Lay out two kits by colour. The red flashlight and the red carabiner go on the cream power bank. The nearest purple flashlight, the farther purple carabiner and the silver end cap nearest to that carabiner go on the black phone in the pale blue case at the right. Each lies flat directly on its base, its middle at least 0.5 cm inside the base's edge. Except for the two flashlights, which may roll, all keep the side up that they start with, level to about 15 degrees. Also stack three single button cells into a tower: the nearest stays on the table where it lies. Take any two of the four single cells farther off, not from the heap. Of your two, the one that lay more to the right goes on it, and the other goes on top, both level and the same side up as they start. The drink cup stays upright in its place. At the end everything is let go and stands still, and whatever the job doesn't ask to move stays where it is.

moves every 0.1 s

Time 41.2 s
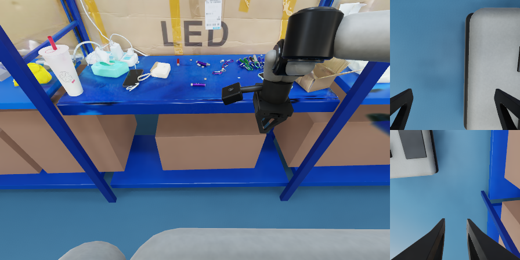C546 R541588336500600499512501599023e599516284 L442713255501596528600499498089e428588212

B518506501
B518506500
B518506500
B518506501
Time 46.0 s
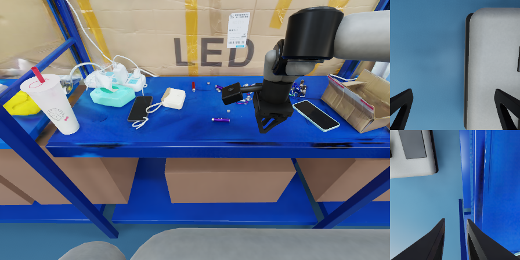C545 R541586335500600499511501599023e600513283 L443710253501596528600499499089e430586209

B518506501
B518506501
B518506501
B518506501
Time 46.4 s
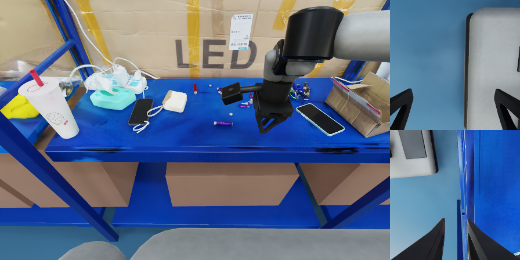C546 R538588332500600499511501599023e596515280 L440712251501596528600499499089e426588207

B518506500
B518506500
B518506501
B518506501
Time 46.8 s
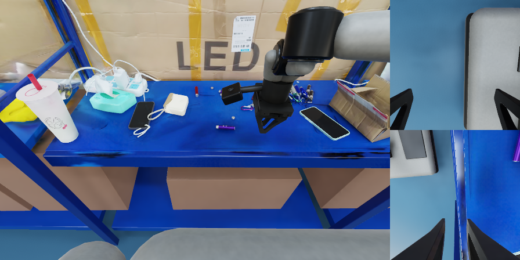C546 R541584333500600499511501599023e600511281 L443708251501596528600499499089e430584207

B518506501
B518506501
B518506501
B518506501
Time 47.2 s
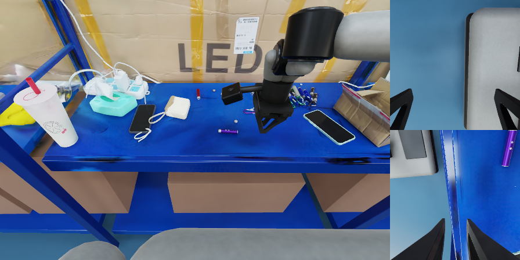C545 R542587336500600499513501599023e599514283 L442711256501596528600499497089e428587213

B518506500
B518506501
B518506501
B518506501
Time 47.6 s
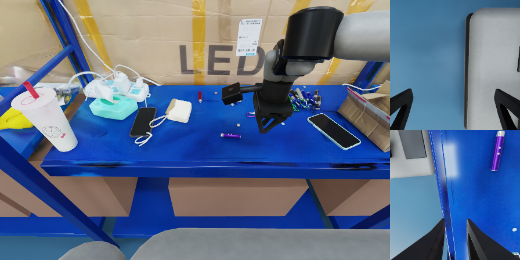C546 R539591337500600499511501599023e598519286 L442716255501596528600499499089e429591211

B518506501
B518506501
B518506500
B518506500
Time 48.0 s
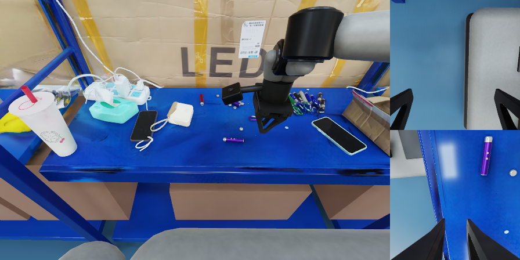C546 R541588337500600499511501599023e600515285 L443712255501596528600499499089e430587211

B518506501
B518506501
B518505501
B518505501
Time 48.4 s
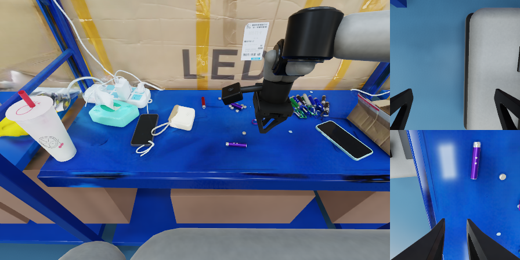C546 R541586335500600499510501599023e600513284 L444710252501596528600499500089e431585208

B518506501
B518506501
B518506501
B518506501
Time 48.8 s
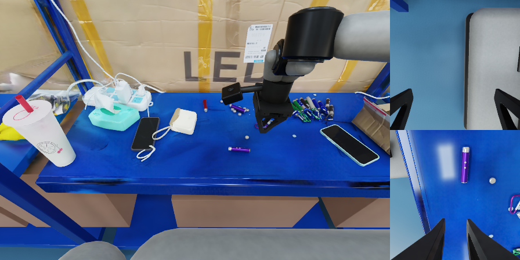C546 R536591337500600499511501599023e595518286 L438715255501596528600499499089e425590211

B518506501
B518506501
B518506501
B518506500
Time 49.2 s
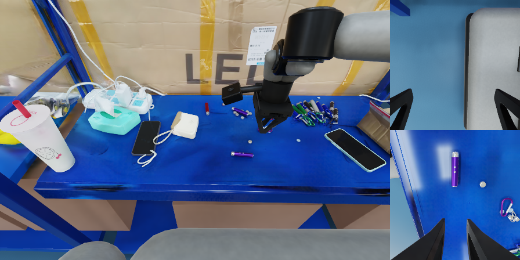C545 R539585338500600499511501599023e598512286 L441709256501596528600499499089e428584212

B513505500
B509503500
hold
hold
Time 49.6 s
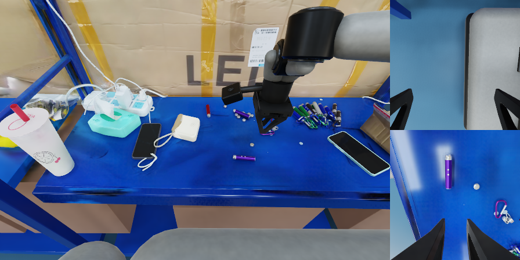C546 R538588336500600499511501599023e597515284 L440712253501596528600499499089e427588210

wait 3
R499499499
R498499499
R495503497
R492506495500501500500
R489513493
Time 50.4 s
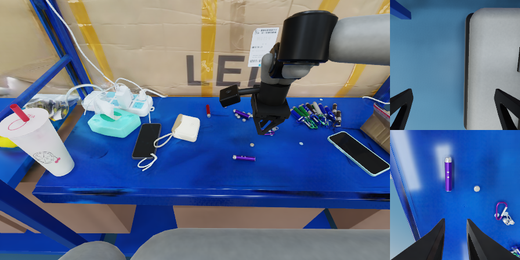C546 R536590335501600500512500599023e596517286 L440712253501596528600499499089e427588210

R486518490
R487525491e493514512
R488529493500500500500e493516512
R493529496
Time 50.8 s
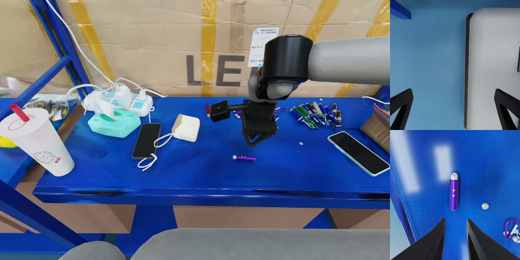C546 R531599333500600501511499599023e594523290 L440712253501596528600499499089e427588210

R495528497
R498524499
R500520500
R500512501
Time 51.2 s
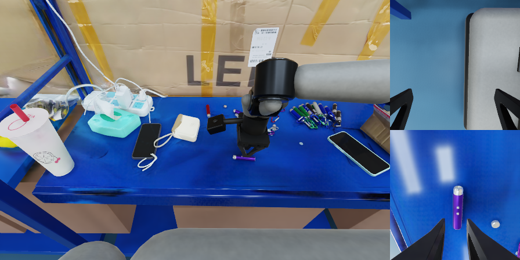C546 R531608332500600499512500599023e593529293 L440712253501596528600499499089e427588210

R500507501e496497502
R500503502e496494501
R500498502
R499497502
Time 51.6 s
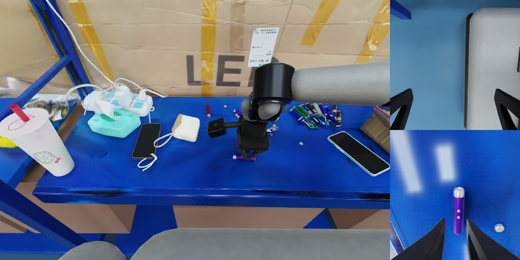C546 R531610332501600499512500599023e592529293 L440712253501596528600499499089e427588210

R499498501
R499498501
R499498501
R499498501
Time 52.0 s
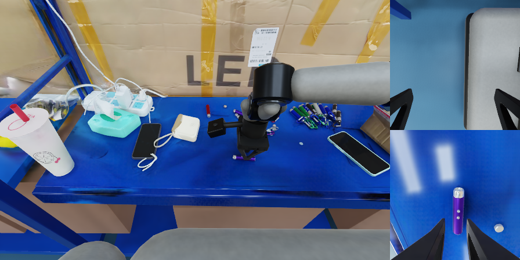C546 R531610332501600500512500599023e592529293 L440712253501596528600499499089e427588210

R500498501
R500498501
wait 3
R499503501
R498507503
R498510501
R498512498
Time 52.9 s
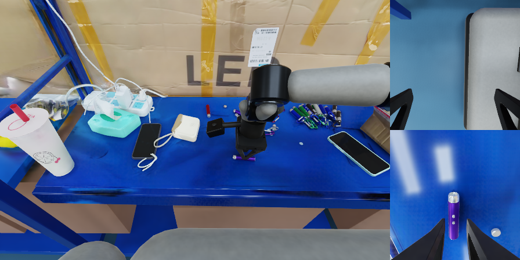C546 R530612333501600500512500599023e591530294 L440712253501596528600499499089e427588210

R500510499
R500509499e497499502
R500507499500500500484e497496501
R500503498499500500484
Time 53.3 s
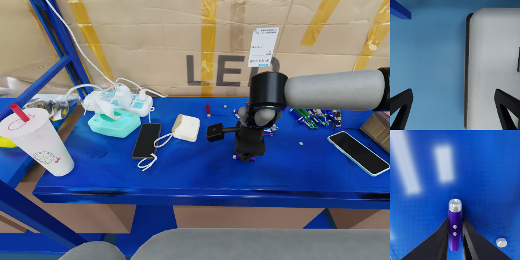C546 R530616333501600500512500599013e591531294 L440712253501596528600499499089e427588210

R500500499499500500493
hold
R500500497
R499499497
R499492497499499500504
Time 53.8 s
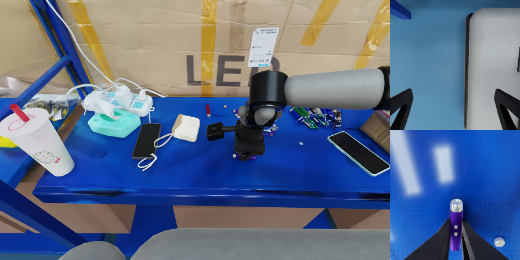C546 R530615334501600500513500599012e591530294 L440712253501596528600499499089e427588210

R500484498e498482498
R507471500e502469491
R514462503
R534470507
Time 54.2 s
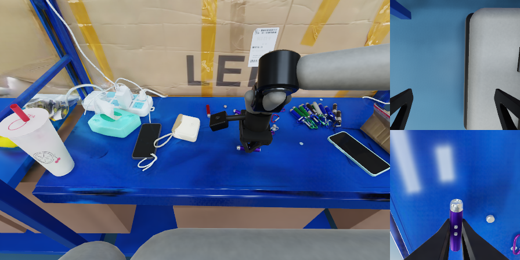C546 R533605334500600500511500599012e592520290 L440712253501596528600499499089e427588210

R547483508500500499500
R564493510500500498500
R570496513501500499500
R574495516502500499500
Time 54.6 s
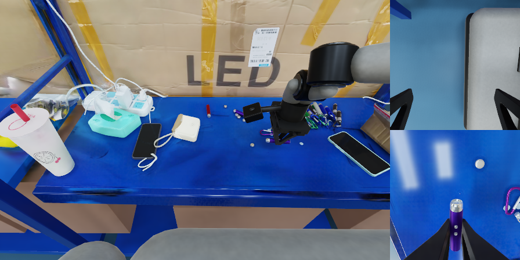C546 R556602338500600500508500600012e600512277 L440712253501596528600499499089e427588210

R573497513500499499500
R573498511499499499500
R572498510500499499500
R572500509500499499500
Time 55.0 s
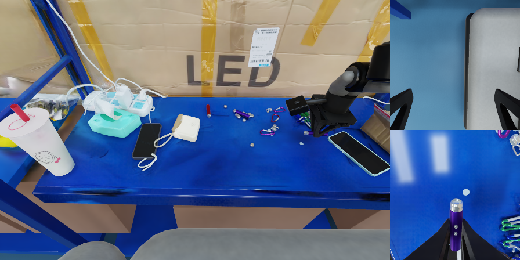C546 R583601344500600501504499600012e605511267 L440712253501596528600499499089e427588210

R571502508
R565508507499500499500
R557514505
R539517501498499499500
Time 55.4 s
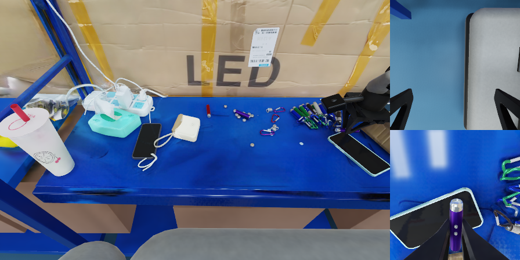C546 R607604348500600502504498600012e608513265 L440712253501596528600499499089e427588210

R525514499e506512503
R510507498e505507501
R504505495
R503504494
